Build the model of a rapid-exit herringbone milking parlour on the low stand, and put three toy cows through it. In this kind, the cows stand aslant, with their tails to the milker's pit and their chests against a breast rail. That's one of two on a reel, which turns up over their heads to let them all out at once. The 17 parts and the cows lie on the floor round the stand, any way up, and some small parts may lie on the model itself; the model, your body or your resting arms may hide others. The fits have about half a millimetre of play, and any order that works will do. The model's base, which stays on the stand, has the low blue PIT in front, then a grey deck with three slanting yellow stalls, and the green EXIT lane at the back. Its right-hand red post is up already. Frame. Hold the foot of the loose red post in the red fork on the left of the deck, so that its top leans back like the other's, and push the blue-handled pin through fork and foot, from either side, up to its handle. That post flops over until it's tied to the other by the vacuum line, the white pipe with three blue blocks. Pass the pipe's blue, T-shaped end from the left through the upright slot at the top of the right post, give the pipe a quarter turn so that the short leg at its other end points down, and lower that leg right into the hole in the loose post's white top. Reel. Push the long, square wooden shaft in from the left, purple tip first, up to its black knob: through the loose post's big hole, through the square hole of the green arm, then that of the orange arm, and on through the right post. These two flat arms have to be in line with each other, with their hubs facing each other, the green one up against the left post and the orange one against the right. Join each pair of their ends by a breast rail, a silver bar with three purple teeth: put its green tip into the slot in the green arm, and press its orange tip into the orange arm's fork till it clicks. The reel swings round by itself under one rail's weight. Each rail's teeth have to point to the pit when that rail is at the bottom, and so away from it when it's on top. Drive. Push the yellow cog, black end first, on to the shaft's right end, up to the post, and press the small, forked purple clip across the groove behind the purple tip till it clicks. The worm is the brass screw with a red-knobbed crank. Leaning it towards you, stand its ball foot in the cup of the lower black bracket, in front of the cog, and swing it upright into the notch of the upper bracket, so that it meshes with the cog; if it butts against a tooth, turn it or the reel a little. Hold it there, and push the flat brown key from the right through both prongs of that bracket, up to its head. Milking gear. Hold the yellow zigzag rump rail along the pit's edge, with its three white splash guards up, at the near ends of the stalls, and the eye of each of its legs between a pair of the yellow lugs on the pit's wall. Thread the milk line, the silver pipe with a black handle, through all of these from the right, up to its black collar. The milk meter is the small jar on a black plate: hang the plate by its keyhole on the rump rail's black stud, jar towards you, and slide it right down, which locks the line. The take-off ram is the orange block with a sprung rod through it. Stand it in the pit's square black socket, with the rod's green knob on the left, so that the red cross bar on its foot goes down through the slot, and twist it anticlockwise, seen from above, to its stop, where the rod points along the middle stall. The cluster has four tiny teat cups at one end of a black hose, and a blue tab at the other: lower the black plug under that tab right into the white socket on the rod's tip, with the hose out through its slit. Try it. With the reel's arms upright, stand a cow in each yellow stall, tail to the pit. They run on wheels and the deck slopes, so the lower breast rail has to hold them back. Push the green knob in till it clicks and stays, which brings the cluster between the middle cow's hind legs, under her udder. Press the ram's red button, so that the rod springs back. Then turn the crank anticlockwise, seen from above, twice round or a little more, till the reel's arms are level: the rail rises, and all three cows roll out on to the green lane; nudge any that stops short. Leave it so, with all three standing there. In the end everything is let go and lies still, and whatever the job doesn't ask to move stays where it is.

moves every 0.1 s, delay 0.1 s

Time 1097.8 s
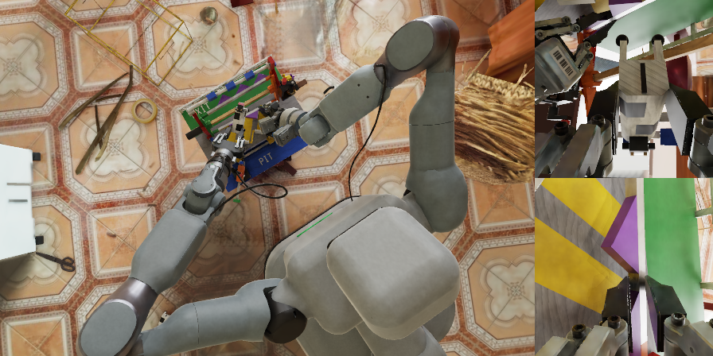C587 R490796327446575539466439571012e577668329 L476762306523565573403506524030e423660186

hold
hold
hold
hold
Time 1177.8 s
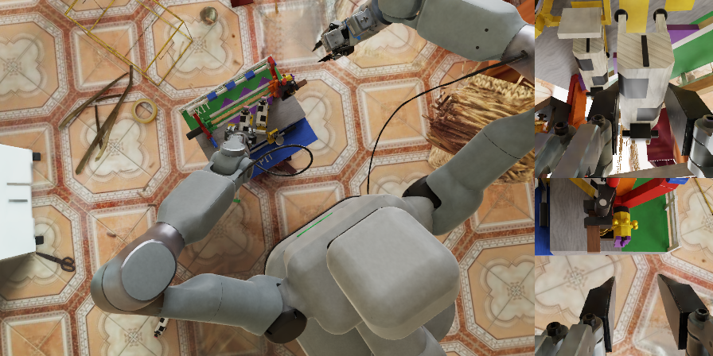C587 R532746352450587492451479585032e627640303 L480772309505585552401499512030e439643216

hold
hold
hold
hold
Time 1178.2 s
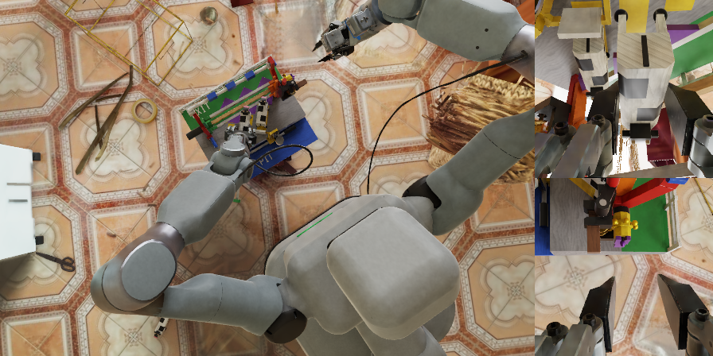C587 R532746352450587492451479585032e627640303 L480772309505585552401499512030e439643216

hold
hold
L500511500
L500521501501501500490
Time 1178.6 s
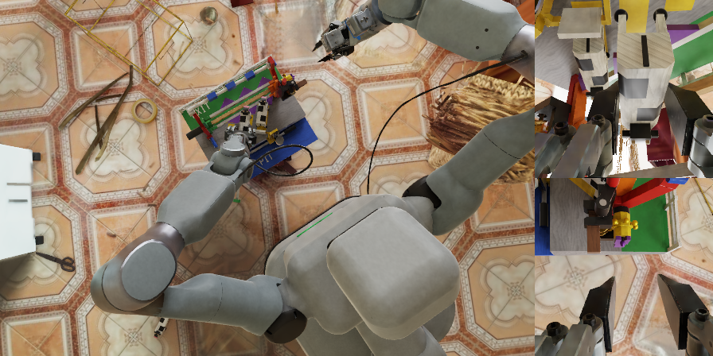C587 R532746352450587492451479585032e627640303 L480772310505585552401499512030e439643217

L498528499498501499490
L498526499495500498490
L497518502496500499490
L497515502496500498490
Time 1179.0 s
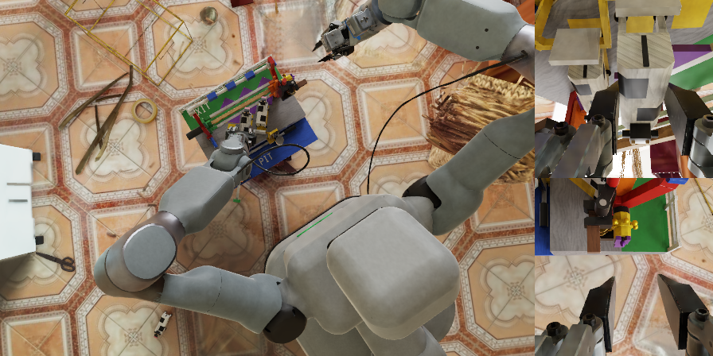C587 R532746352450587492451479585032e627640303 L480781311508586550401501514030e438648222

L498514501495499497490
L497512501495499498490
L498509501496500498490
L498508501497500498490
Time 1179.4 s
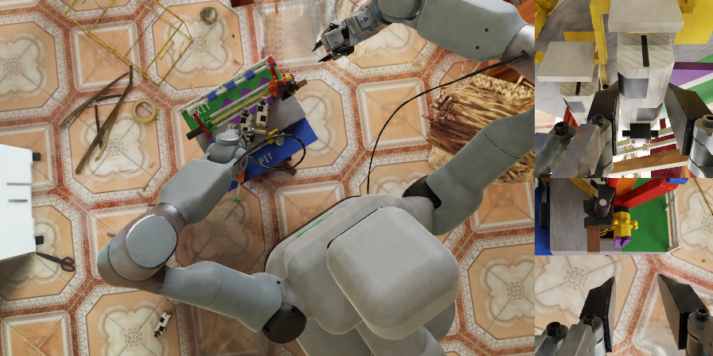C587 R532746352450587492451479585032e627640303 L480785311510589544401505513030e438651226

L498507500
L499507499
L500508499
L500508499
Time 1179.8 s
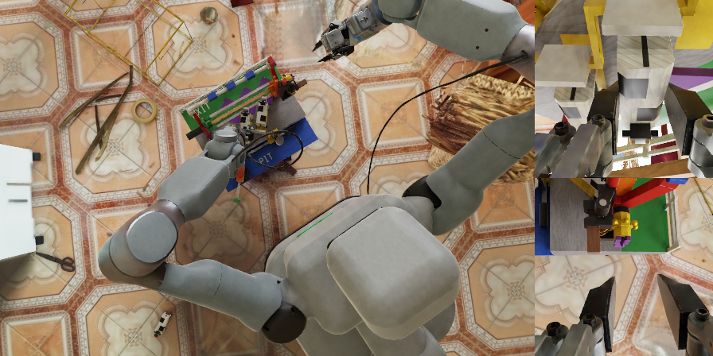C587 R532746352450587492451479585032e627640303 L480787312512590543401507513030e438652227

L499505499
L498503498
L499502498
L499502498
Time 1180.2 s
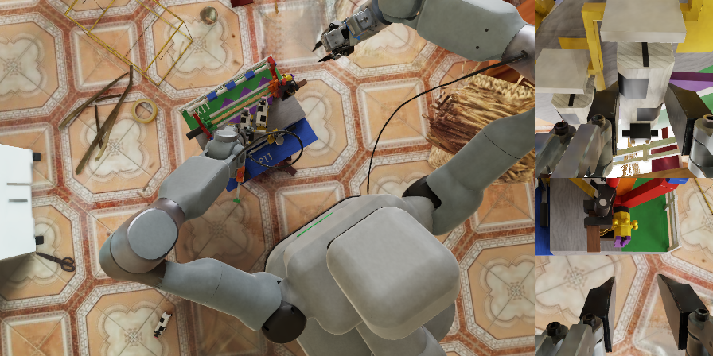C587 R532746352450587492451479585032e627640303 L480789312512590543401507513030e438653228

L499502498
L499502498
L500502499
L500501499
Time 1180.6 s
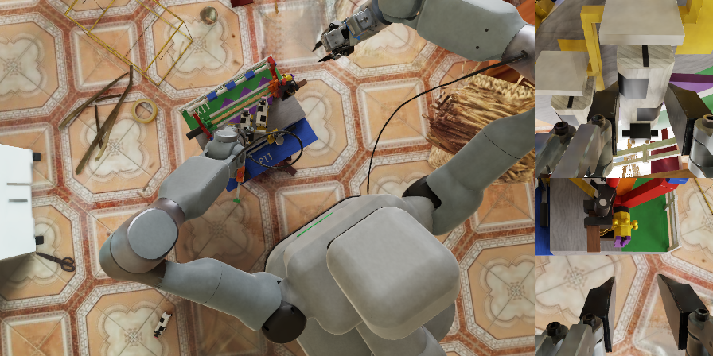C587 R532746352450587492451479585032e627640303 L480789312512590543401507513030e438653228

hold
hold
L500500500499500500514
L500500500499500500509
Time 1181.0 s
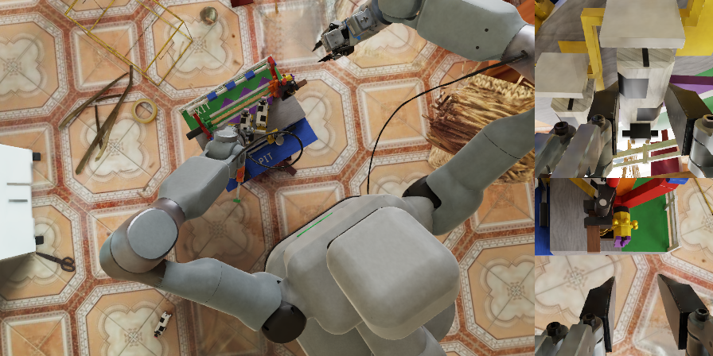C587 R532746352450587492451479585032e627640303 L480789311512590542401507513030e438653228

L500499501500500500507
hold
hold
hold
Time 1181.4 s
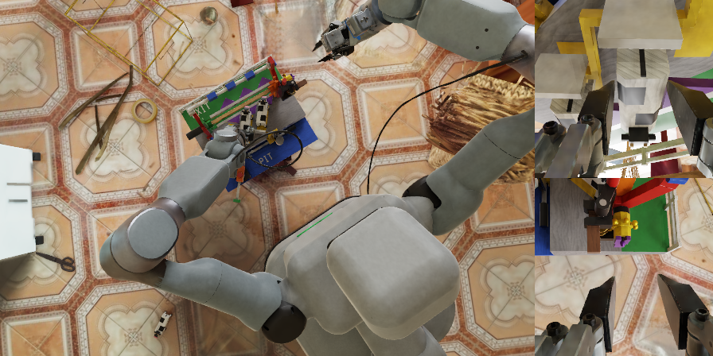C587 R532746352450587492451479585032e627640303 L479789311511590542401507513038e438653228

hold
hold
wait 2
R493500495499501497500 L498487494500500500540
R486501490497502495500 L496473488501500500540
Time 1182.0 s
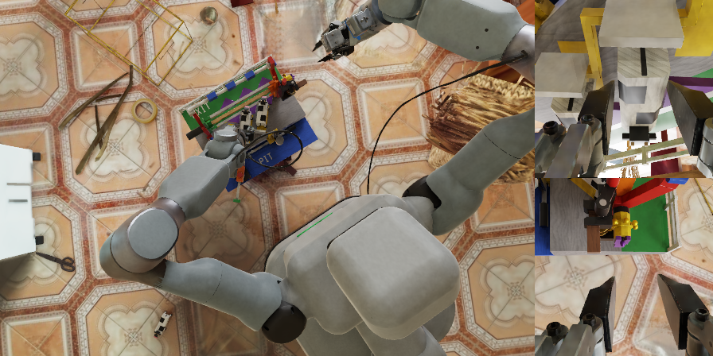C587 R532746352451587493452480585032e626639303 L479788311512590542401507513043e438652227

R485501490498501496500 L495474489501500500530
R483503487497502494500 L491482482498498493512
R476503482496504492500 L486485476496496486500
R472503479496503492500 L478486474496493485500
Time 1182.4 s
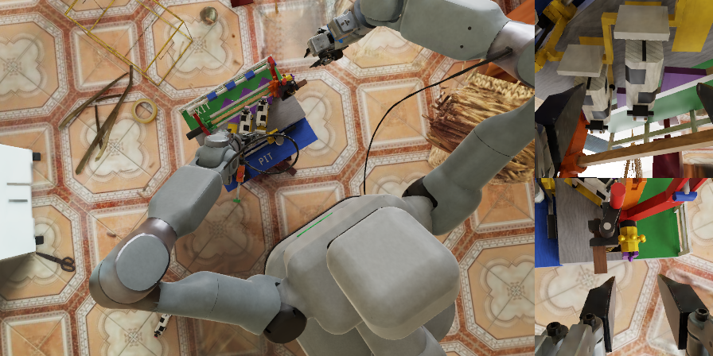C587 R525747347458590490454488588032e617636304 L478779304518590540402515512078e435648215

R472503480496504492500 L478487473496492484500
R484502489497502495500 L485493484498495491500
R487502491498501496500e485501504 L484496484497494492500
R485502490497503495500 L485493475495493488500
